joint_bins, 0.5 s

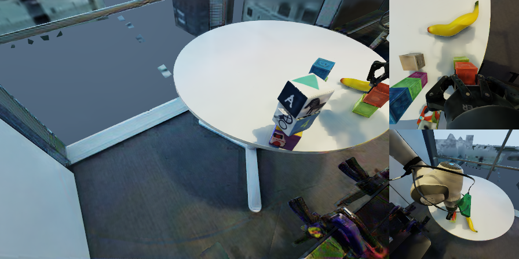R joints -44 22 3 -133 -4 154 -143, 391 -336 90, -1 0 -100, -96 -27 1, 49. Camera 275 413 539, 56 -27 -78, -50 -86 -6

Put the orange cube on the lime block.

130 128 127 128 129 128 127 24
